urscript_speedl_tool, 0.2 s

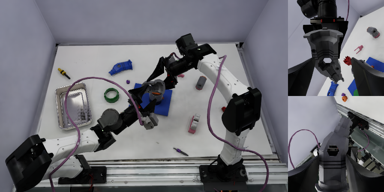R 41 702 459, -85 50 -16, 52 75 -41, 51. L 28 702 407, 79 -17 59, 49 75 -44, 70. Camera 969, 0 87 50, 100 -1 0

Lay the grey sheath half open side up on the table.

speedl(in_tool([-0.001, 0.001, 0.000, 0.00, 0.00, 0.00]), a=5) # right
rq_move(226) # right
speedl(in_tool([-0.001, -0.002, 0.025, 0.00, 0.00, 0.00]), a=5) # left
rq_move(45) # left
